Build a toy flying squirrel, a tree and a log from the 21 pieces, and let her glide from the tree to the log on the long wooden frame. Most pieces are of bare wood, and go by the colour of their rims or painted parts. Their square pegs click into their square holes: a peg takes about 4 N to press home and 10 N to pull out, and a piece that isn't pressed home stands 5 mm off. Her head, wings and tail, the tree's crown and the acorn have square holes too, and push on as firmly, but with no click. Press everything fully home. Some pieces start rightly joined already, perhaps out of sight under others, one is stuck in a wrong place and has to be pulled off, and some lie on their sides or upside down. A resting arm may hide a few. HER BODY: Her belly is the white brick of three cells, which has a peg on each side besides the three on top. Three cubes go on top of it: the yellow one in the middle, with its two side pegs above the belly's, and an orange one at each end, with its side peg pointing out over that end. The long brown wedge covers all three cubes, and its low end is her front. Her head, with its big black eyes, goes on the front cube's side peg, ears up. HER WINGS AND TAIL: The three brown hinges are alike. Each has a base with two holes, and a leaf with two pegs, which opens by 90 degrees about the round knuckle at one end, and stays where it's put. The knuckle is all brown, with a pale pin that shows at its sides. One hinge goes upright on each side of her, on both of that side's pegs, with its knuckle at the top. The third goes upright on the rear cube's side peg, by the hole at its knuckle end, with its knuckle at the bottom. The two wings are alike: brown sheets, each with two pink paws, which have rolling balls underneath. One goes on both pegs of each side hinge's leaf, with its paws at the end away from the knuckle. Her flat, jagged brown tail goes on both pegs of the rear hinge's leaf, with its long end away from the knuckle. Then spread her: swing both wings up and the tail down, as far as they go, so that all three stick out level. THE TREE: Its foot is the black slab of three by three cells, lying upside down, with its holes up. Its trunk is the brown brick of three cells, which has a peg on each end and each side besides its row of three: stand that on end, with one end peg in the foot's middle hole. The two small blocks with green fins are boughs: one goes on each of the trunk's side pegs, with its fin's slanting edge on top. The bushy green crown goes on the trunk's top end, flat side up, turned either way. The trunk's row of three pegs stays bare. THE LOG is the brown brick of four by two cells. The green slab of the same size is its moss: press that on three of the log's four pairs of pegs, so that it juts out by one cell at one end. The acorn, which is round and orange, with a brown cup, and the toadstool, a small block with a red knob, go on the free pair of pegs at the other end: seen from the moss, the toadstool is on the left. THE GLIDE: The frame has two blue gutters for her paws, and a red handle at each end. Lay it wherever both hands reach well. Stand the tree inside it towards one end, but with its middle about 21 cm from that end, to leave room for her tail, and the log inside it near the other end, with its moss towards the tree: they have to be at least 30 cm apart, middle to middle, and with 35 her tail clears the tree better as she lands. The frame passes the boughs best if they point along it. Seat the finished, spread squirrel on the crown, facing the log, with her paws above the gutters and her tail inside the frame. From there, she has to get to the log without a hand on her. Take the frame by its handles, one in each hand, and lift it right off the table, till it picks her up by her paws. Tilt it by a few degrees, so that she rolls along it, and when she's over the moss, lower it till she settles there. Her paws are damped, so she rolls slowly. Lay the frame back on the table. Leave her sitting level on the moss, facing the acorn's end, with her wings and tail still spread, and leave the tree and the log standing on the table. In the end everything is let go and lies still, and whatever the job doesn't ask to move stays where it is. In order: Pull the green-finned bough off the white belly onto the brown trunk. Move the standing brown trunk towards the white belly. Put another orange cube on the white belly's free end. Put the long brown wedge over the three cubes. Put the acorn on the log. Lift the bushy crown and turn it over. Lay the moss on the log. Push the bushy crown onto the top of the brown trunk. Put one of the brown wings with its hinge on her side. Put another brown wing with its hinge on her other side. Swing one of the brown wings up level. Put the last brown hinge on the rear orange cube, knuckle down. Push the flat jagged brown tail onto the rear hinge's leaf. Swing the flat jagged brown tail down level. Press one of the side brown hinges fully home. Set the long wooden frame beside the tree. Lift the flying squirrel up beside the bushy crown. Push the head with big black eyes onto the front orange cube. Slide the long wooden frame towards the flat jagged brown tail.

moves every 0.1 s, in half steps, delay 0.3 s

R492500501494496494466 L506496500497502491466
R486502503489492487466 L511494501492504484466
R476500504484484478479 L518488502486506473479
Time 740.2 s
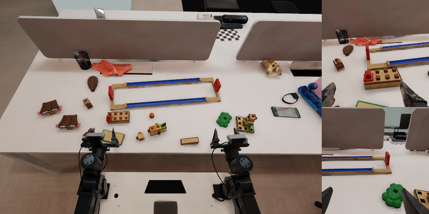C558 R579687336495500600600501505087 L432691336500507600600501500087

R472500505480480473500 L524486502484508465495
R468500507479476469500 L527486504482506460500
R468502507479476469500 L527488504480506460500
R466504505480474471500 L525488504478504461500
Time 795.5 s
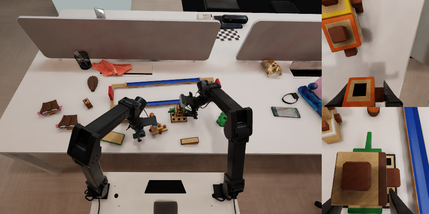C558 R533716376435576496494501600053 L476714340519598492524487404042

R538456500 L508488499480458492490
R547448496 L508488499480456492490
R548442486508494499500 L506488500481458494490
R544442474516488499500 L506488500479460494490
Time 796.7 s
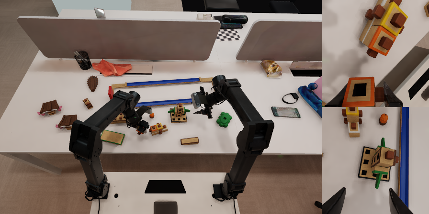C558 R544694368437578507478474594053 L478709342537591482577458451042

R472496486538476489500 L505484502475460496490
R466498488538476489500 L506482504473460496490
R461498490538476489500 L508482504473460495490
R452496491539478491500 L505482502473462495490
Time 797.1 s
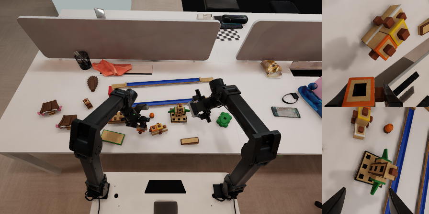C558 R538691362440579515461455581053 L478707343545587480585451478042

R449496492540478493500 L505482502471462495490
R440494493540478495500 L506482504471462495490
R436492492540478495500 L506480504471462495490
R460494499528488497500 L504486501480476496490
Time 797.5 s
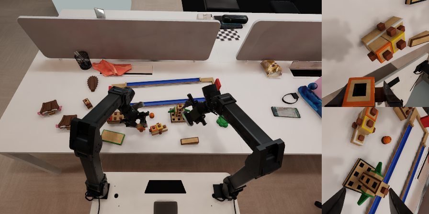C558 R529690358440577523448441561053 L479704345552583478585448506042

R460492499525490500500 L504486501482478496490
R447492493527488499500 L503486501480476496490
R444492490528488501500 L503484503480476496490
R446488489527490504500 L503486503480478496490
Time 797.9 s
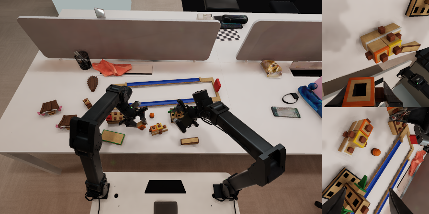C558 R519688355437572529441432543053 L479703346557579477582449527042

R441486488527490504500 L505486502480478496490
R433484483527488505500 L503484503480476496490
R458490495518494504500 L503488501486484496490
R461492497515498506500 L503488501484484497490
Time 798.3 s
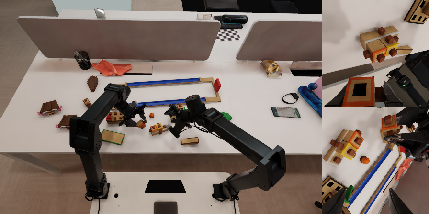C558 R506686349433566532439425526053 L479701347561576477576453544042

R456494496515498506500 L504488501484482497490
R451496492513496506500 L504486501484482497490
R461500498512498504500 L503488501486486496490
R471500502510502503500 L503488501488488496490
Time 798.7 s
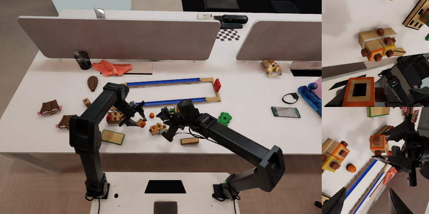C558 R497684345428561533441421515053 L479699348564574477570456556042

R477504506507502502500 L503488501486486496490
R480508511505504502500 L503488501484486497490
R482508515 L503488501486486496490
R483506512505504502500 L502488499486486496490
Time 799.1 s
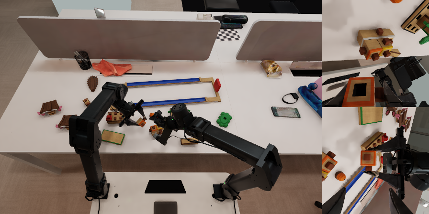C558 R491684343426558534442419510053 L479698348566572478566459563042

R483506512 L504488499486488496490
R487502513 L504490499489490498490
R494500513 L503488501486488496490
R498496511 L501486504484484495490
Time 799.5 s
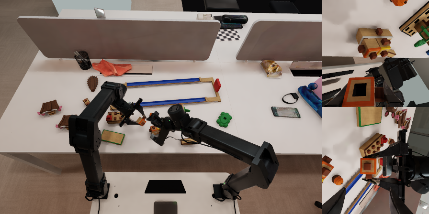C558 R488685343425557534443419509053 L479697349568569478560464572042

R498498511 L503488501486488496490
R498498511 L504490499490494497490
R498498511 L503494497495496498490
R499500509 L503494497
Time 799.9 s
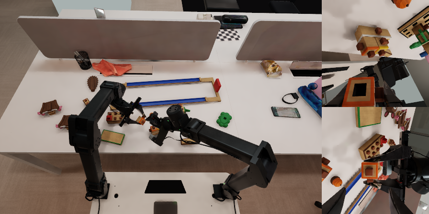C558 R487686343425557534442419509053 L478696350571567478554469578042

R500500506 L503494497
L503492497
L503494497
L501496497
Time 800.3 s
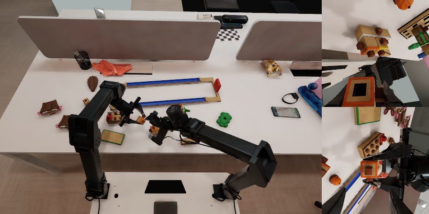C558 R487685344425556536443418509053 L479696350571567478553470580042

hold
hold
hold
hold
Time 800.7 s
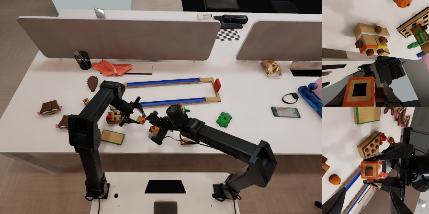C558 R487685345425556536443418509053 L479695350572566478552470580042

R480514509
R463524517501498502500
R462528517
R468520513
R472512510
R477510508
R481510506
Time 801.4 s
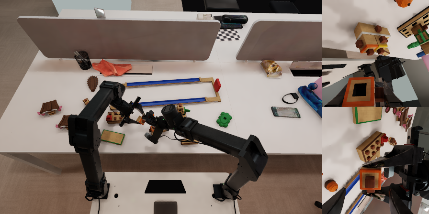C558 R481691348425556536443418509053 L479695350572566478552470580042

R489506504
R490504501
R488504502
R486508503
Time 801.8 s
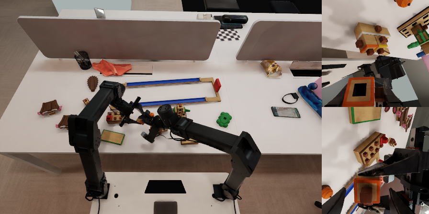C558 R477693350425556536443418509053 L479695350572566478552470580042

R488508502
R492504503
R492502501
R496502499
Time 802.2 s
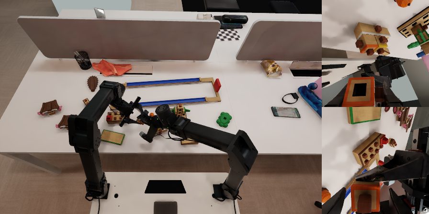C558 R476694351425556536443418509053 L479695350572566478552470580042

hold
hold
hold
R499500498501500502460
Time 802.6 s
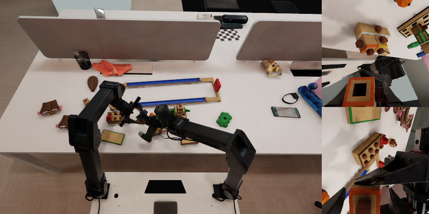C558 R475694351425555536443418508053 L479695350572566478552470580042

R499500498501500502460
R499502498500500500461
R499498498500498500470
R499500498500498500470
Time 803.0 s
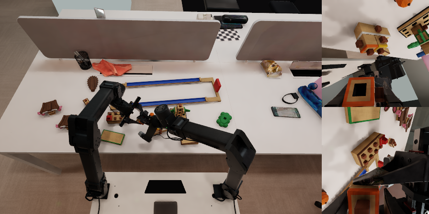C558 R475694351425555536444418508035 L479695350572566478552470580042

R497500499500498500470
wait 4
L500500500500500500523
R500498500 L500502500500500500523
L500502500500500500520
R503502503
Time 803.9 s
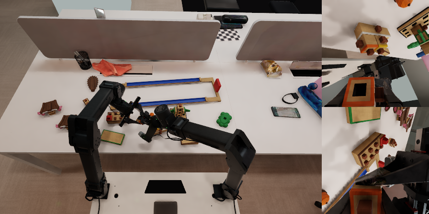C558 R474695351425555536444418508031 L479695350572566478552470580044

R503502503 L487490505
R503502503 L474478509
R503502503 L458474514504506507500
L448478516506512513500
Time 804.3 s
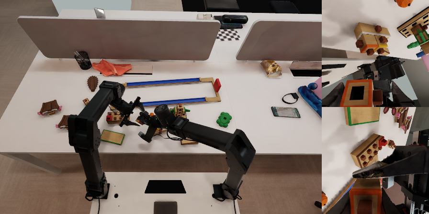C558 R474694351424555535444417507031 L479695350572566478552470580064

L460502514513520521500
L472526512517526526500
R505490509491508499490 L482538515522530526500
R511478513484512497490 L485538518522530526500
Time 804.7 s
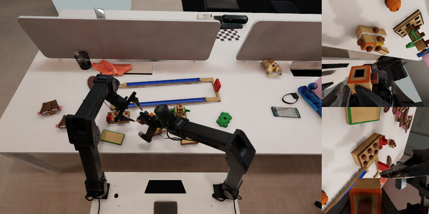C558 R474694351424555535444418508031 L471690354567571479557469576064

R519472519475516494490 L483534525524530528500
R527476518467520490490 L484534527524530528500
R534488512463522490490 L483532529524530528500
R538498506460522488490 L481530532523530530500
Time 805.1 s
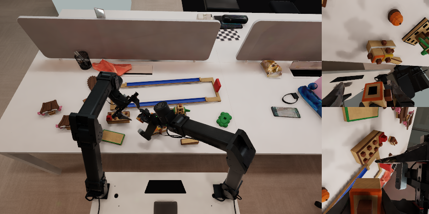C558 R476690354427559536443420517031 L469695357552583478574469560064

R539506502461522486490 L482528534523530530500
R540506499461520486490 L483526536523530530500
R540512495461520486490 L481522538523530530500
R542516492462522488490 L482520540523530530500
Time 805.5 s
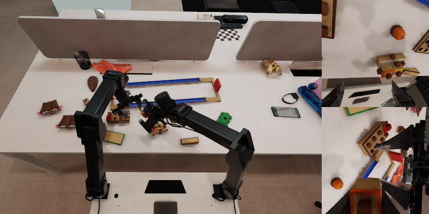C558 R482687357437571532443430542031 L467700362534593483588476541064

R541518490463522485490 L483516542523530530500
R540520488463522485490 L485514543523530530500
R542522486463522485490 L486510539520526527500
R542526486463524485490 L486508534517520524500
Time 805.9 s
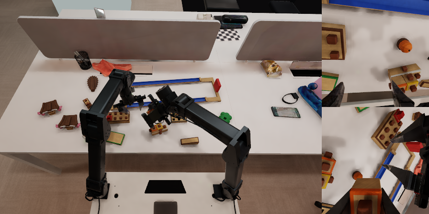C558 R490689358448582523445446564031 L465703368515598491597487521064

R541528484465524484490 L488506521510512516500
R540530482465522484490 L491504511505506509500
R540532482464522483490 L492502507502502506500
R540534480464522483490 L494502506502502506500
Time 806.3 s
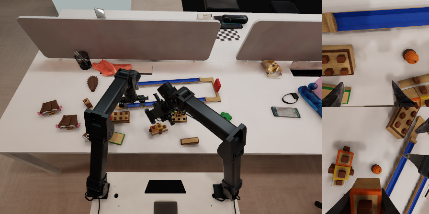C558 R496692357457589514451464579031 L464704373504600499600496508064

R533538480470518485490 L494502506502502506500
R523538481475514489490 L493502504502500506500
R514532487482510491490 L494502502
R511526488485508493490
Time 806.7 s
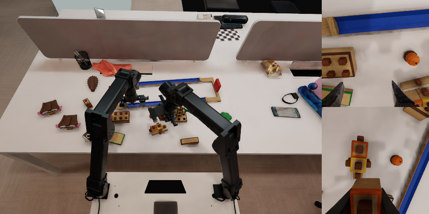C558 R505699356470595500462488592031 L464705374502600500600498507064

R509518489488506496490
R506514492493504498490
R503514490
R501516491
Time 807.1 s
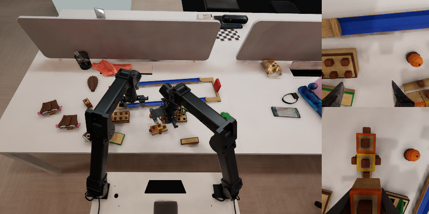C558 R507704355475597494467497594031 L463705374500600500600500507064

R500514494496500499490
R501510496
R500510494
R500508494
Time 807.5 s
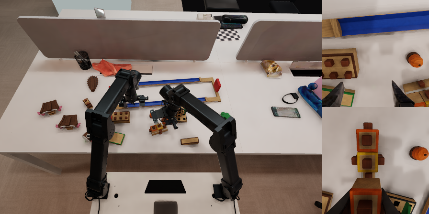C558 R507708354476597493467499595031 L463705374500600500600500507064

R500504494
R500502494
R500502494
R500502494
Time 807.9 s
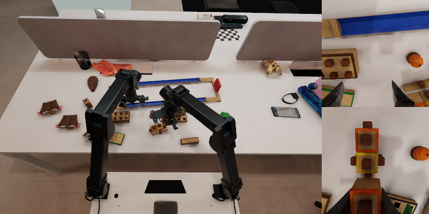C558 R507709354476597493468499595031 L463705374500600500600500507064

R500502494
R500502494
R501502496
hold
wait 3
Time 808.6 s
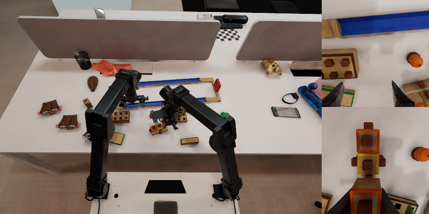C558 R507709354475597492468499595031 L463705374500600500600500507064

R499506498
R499512498
R498512501
R497510503
R495512504
R495514504
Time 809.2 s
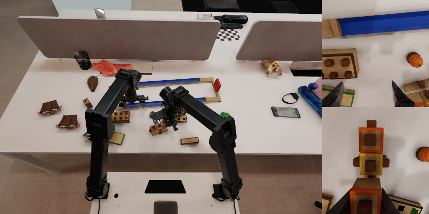C558 R508711353476597491467501595031 L463705374500600500600500507064

R497514503
R497512503
R498510505
R498506505
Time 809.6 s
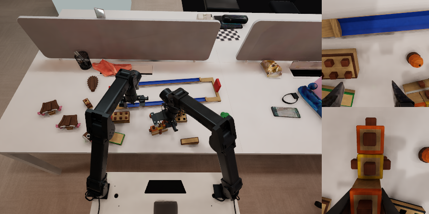C558 R508714353476597491467501595031 L463705374500600500600500507064

R497506503
R497506503
R497506503
R497504503
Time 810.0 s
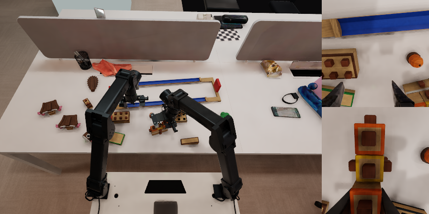C558 R508715353476597491467500595031 L463705374500600500600500507064

R497504503
R496504501
R496506501
R499508503
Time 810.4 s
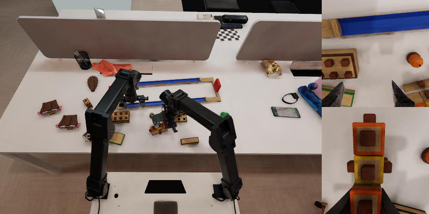C558 R508716353476597491467500595031 L463705374500600500600500507064

R501514502499500498490
R504516499
R506518498499500496490
R506522498
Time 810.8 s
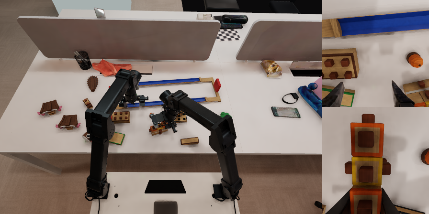C558 R507718353475597491467501595031 L463705374500600500600500507064

R509524497497500492490
R511524496497500492490
R511520496497500492490
R509520497497500492490
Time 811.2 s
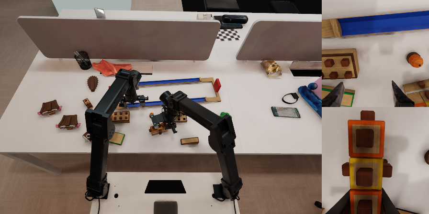C558 R507719353475596491468501595031 L463705374500600500600500507064

R509518497497500492490
R511518496497500492490
R506510498501500496490
R501502502501500497490
R501502502
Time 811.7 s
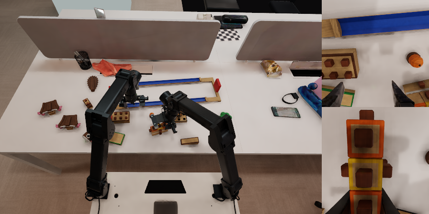C558 R507719353475596490468501595031 L463705374500600500600500507064

R501500502502500499490
hold
hold
hold
hold
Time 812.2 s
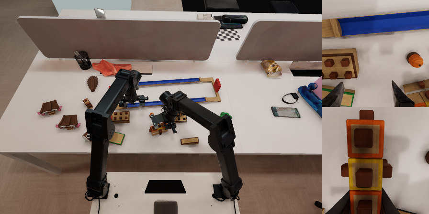C558 R507719353475596490468501595031 L463705374500600500600500507064

R499488498501508497490 L500500500500500500486
R499474492499516498490 L500498500500500500486
R502474487499528496490 L500498500500500500492
R500478483501538497490
R499486484501542497490
R494488487504544499490
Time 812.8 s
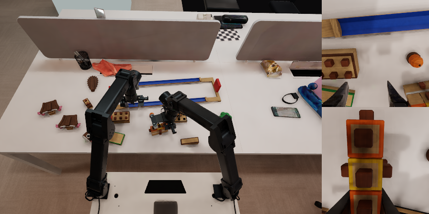C558 R508717351477597492476503597031 L463705374500600500600500507051

R497490491504544501490
R497490491505544502490
R497490491503544503490
R497488491504544505490
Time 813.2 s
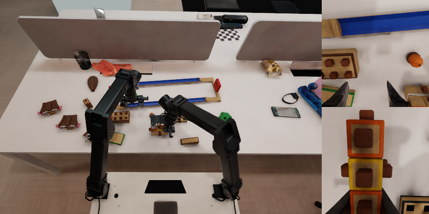C558 R508717347479598498502503600031 L463705374500600500600500507051

R499488490506544504490
R499490490506544506490
R497490491504544507490 L504504501500510500500
R497490492505546509490 L509506501500518500500
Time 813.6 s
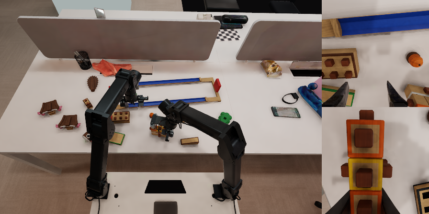C558 R509717344480598504529502596031 L463705374500600500600500507051

R499490496505538509490 L515508501500530500500
R497490499506532506490 L520510504501538502500
R495490504506520504490 L522514503501542502500
R494490506506508504490 L524516502498542501500
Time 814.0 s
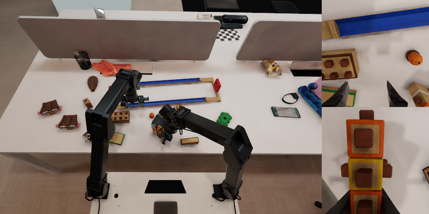C558 R510717340479597511552501585031 L464705374500600500600500498051

R494490508504502505490 L522516503498542501500
R494490508 L521518499498542501500
R497490510 L523516499498542501500
R496490508 L523516500500542500500
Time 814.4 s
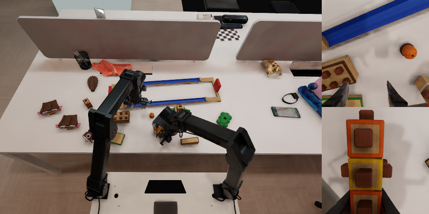C558 R510717339480597513559501581031 L469706374500600501596500472051

R496490508 L521516499498536501500
R498494505 L517514500498530501500
R497502503 L509512501498518501500
R499510503 L502508499498508501500
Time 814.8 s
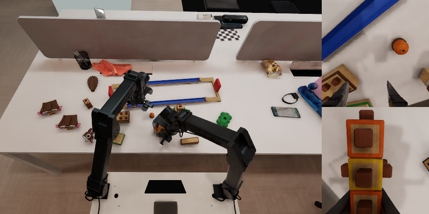C558 R510716340479597514559501581031 L473708374500600501586500450051

R498512501 L500506500
R502514499 L502506499
R502516499 L502508499
R502516499 L502508499
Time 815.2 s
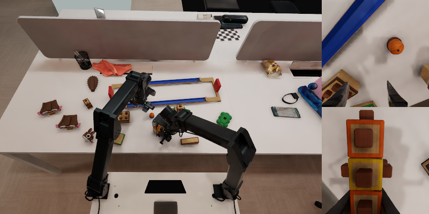C558 R510716340478596515559501581031 L474708374500600500582500443051

R500514500 L502506499
R500512500
R501510497
R501508497
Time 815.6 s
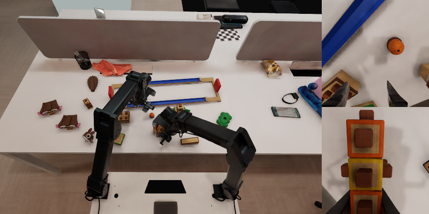C558 R510718341477596515559501581031 L474709374500600500582500443051

R501506497
R501506497
R501506497
R502506499
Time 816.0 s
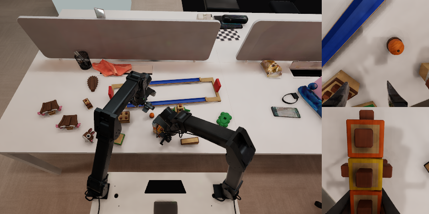C558 R510718340477596515559501581031 L474709374500600500582500443051

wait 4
R500500500500500500524 L523500500
R500500500500500500524 L547498503
R500500500500500500519 L566508496500498500500
L569516491
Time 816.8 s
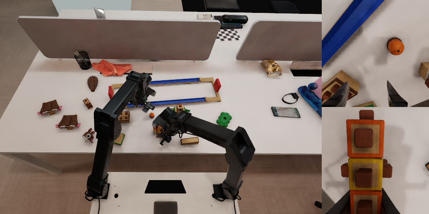C558 R510719340478596515559501581034 L475709375500600500582500443051

L549514494
R505484496 L522518497
R508466493 L508524499
R514444491 L501518502
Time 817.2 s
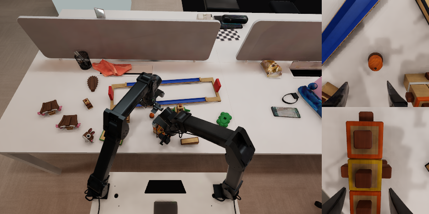C558 R510719341478596515559501581053 L488712374500600500581500442051

R518430490500502500500 L499504504
R523434488496514501500 L499496504
R526442489492524501500 L499494503
R526462491490534501500 L499494503
